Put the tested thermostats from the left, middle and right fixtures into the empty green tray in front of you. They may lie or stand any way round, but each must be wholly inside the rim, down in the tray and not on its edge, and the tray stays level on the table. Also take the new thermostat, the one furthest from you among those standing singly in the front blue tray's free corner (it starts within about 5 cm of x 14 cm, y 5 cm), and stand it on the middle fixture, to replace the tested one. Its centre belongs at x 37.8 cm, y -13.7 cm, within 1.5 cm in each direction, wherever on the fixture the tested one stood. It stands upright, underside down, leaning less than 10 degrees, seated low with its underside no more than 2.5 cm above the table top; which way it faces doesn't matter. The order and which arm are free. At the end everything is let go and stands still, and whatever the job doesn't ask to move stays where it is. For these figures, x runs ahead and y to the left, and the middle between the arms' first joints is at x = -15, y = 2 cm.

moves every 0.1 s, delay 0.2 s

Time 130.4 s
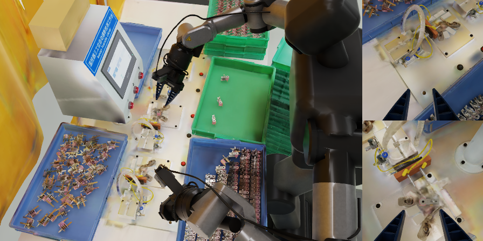C553 R483777484463582456424500565045e570701527 L487756368457579544571500570028e572702304

R532481510
R519489507
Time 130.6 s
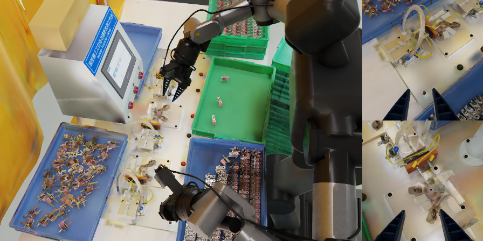C553 R491772487463582456424500565045e578696534 L487756368457579544571500570028e572702304

R506497503
hold
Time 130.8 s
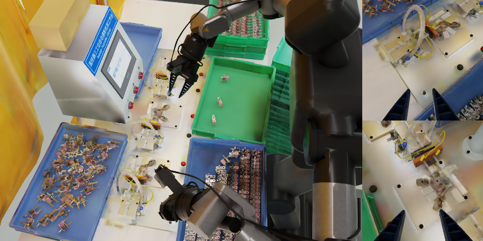C553 R494770488463582457424499565045e580695535 L487756368457579544571500570028e572702304

hold
hold
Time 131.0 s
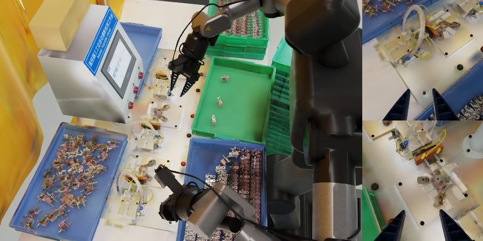C553 R494770488463582456424500564045e580694536 L487756368457579544571500570028e572702304

hold
hold
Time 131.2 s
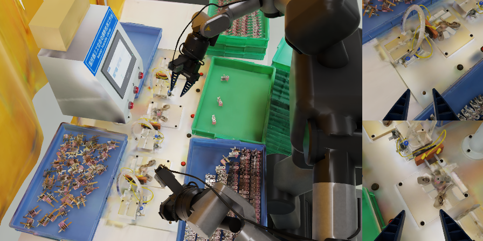C553 R494770488463582456424500564045e580694536 L487756368457579544571500570028e572702304

hold
hold
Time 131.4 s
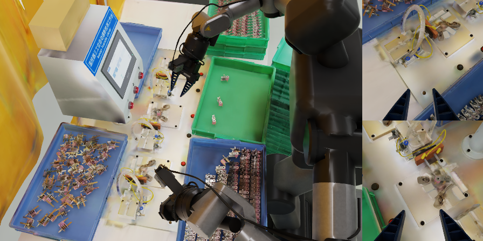C553 R494770488463582456424500565045e580694536 L487756368457579544571500570028e572702304

hold
hold
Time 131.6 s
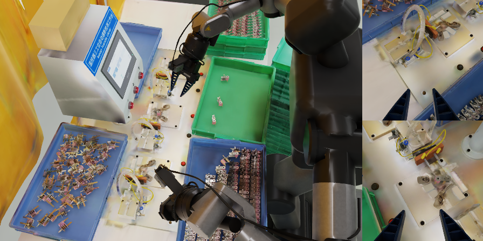C553 R494770488463582456424500565045e580694536 L487756368457579544571500570028e572702304

hold
hold
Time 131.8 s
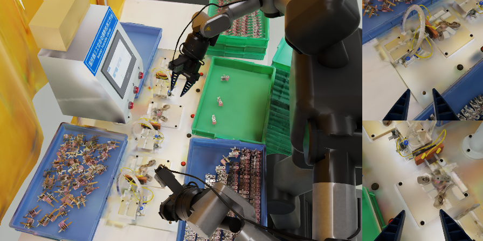C553 R494770488463582456424500565045e580694536 L487756368457579544571500570028e572702304

hold
hold
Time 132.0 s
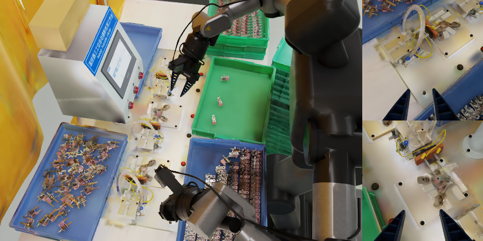C553 R494770488463582456424500565045e580694536 L487756368457579544571500570028e572702304

hold
